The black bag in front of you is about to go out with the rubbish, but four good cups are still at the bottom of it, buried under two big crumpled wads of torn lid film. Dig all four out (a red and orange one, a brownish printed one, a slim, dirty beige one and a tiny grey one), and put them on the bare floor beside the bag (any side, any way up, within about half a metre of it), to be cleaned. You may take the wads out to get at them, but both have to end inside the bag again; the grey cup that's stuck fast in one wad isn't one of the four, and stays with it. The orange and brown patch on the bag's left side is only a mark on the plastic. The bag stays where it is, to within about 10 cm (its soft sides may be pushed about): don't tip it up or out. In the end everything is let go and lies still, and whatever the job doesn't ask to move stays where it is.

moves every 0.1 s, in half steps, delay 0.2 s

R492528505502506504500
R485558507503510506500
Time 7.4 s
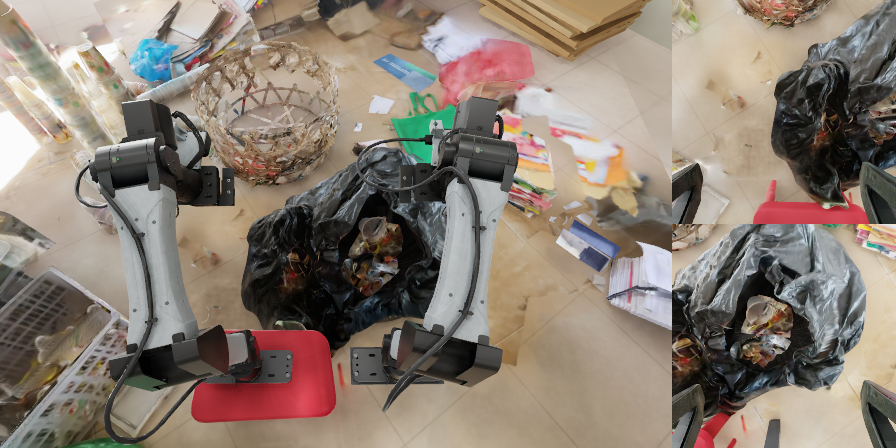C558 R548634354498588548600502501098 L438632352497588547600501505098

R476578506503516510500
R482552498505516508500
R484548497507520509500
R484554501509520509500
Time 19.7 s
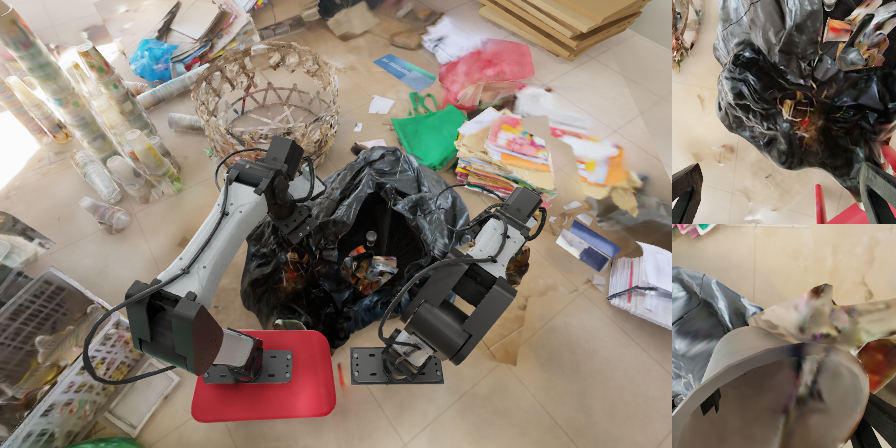C558 R598685353532587537560512421077 L476664357506595531567520429098

R565508534506496495500 L541536506499524510500
R576516541506498495500 L551544505495530511500
R557512531 L536536503495524509500
R557512531 L538536503495524509493
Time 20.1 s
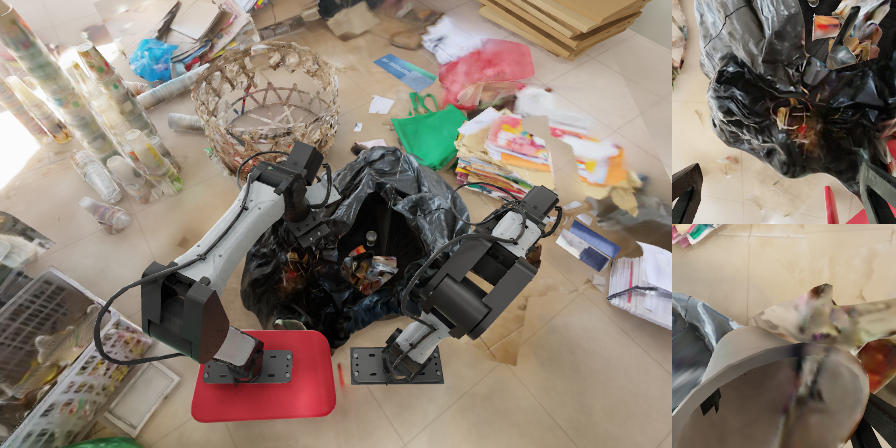C558 R608690357531588537560511421077 L483669358505596529557521420098

R564512536506500495500 L547538504497526510493
R576520543506500495500 L557546505495530511500
R557516531 L545536504497522508500
R557514531 L547532506499522508494
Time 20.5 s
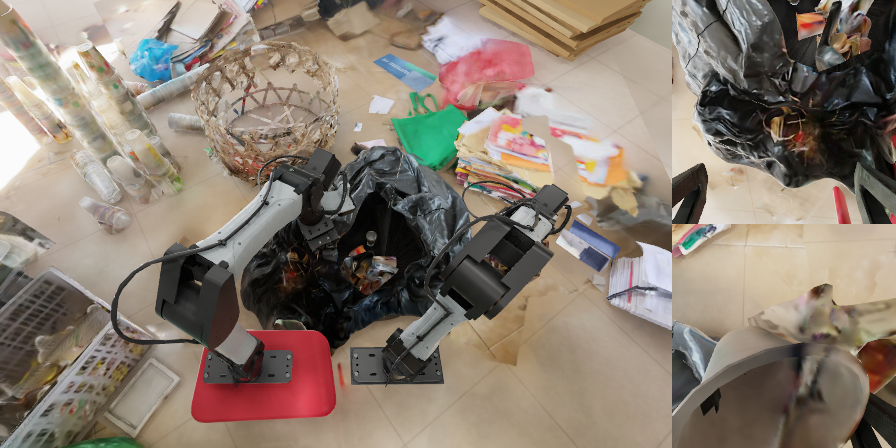C558 R618696363531588536560511421077 L491677359504597524543520412092

R564514536 L555532509501526508494
R576520543504500496500 L565542510499530510500
R559516531 L553528513501524506500
R555522527 L558522517502524504493
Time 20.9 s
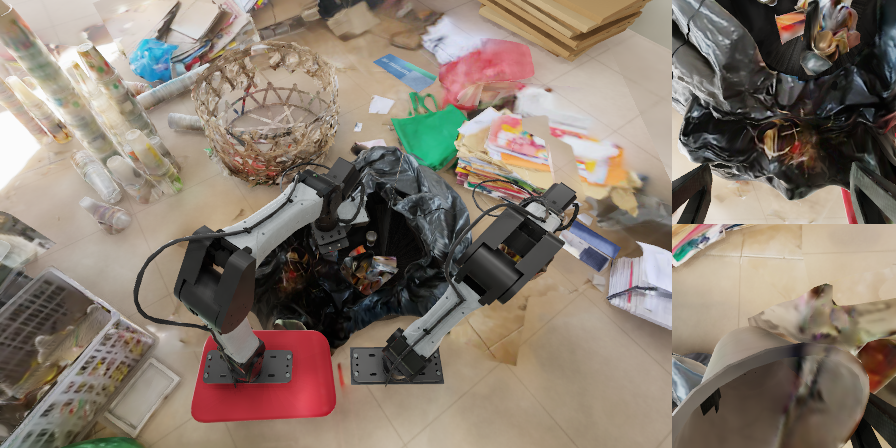C558 R626701368531588537561511421077 L497684358502598520532519407086

R557526529 L568524520502526504493
R563538532 L580534519503530506500
R546530520 L559526513500522504500
R537536515 L559526513502522504494
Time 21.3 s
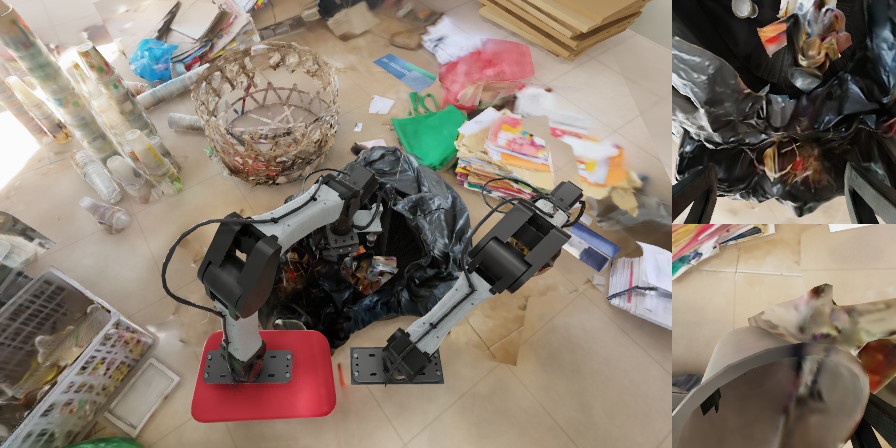C558 R635707373532587537561511421077 L506691359500598517518517403080

R538538517 L568526518502524504494
R544550522 L582538517501530506500
R534540515 L561530512500524504500
R525542510 L555534513500522504494
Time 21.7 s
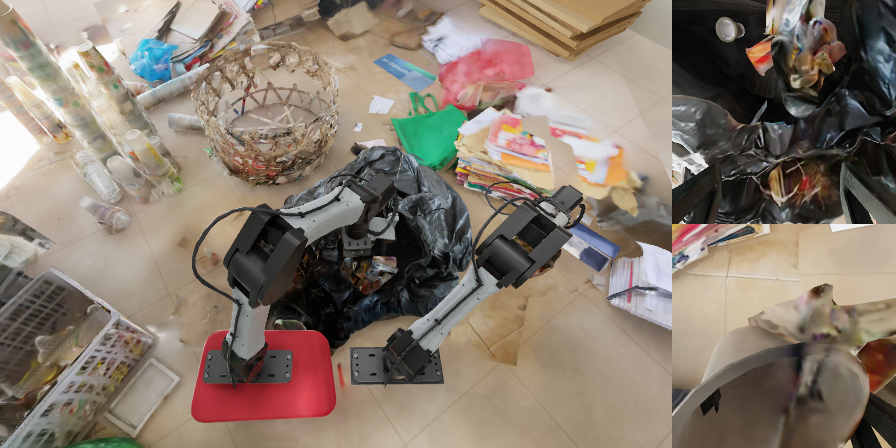C558 R641715376531588536561511421077 L515698360498599515506515401074

R525542510504502498500 L560538519502522504494
R527552512504502498500 L570552518502526504500
R521542506 L553540509500520504500
R514546501 L537546511502516502500
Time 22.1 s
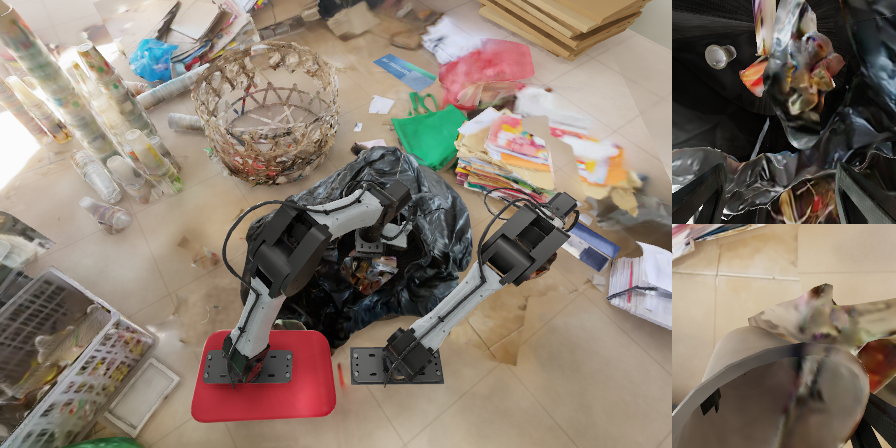C558 R644726378531588536561511421077 L524707361496599513492513401069

R516544505506502495500 L532552519504512500500
R514550505506502495500 L530566519502510500500
R508546497 L523556512500508502500
R506544495 L519546510502506500500
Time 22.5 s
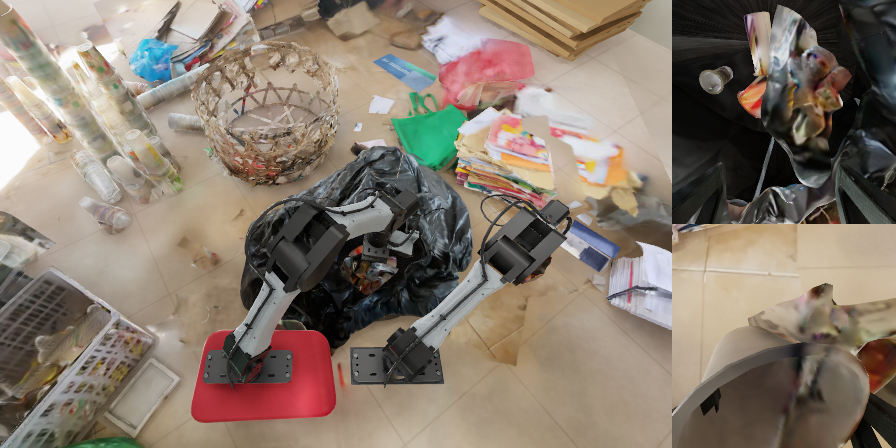C558 R645734379531588536561511421077 L528715362496599513486513402069

R508534497 L521534514504504498500
R510528499 L517534512
R510524499 L511536509
R512518501 L511530511
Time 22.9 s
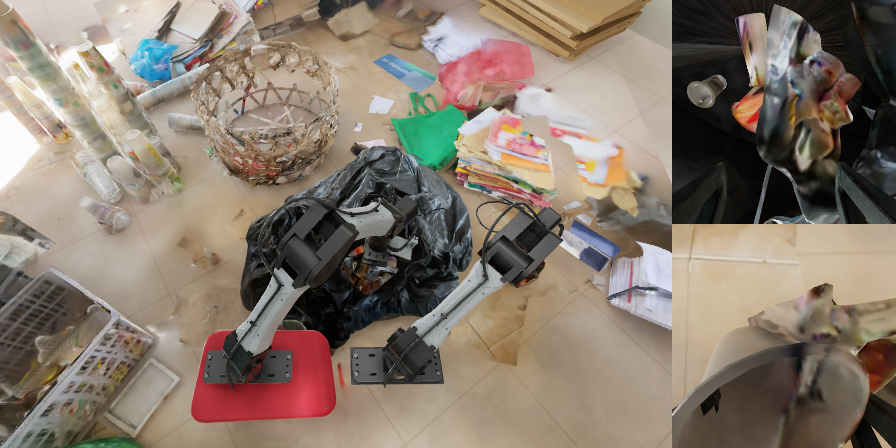C558 R644742378531588536561511421077 L529724363495599513484512402069

R512512503 L511524511
R514508503 L509522509
R514506505 L507520509
R514506505 L507520509
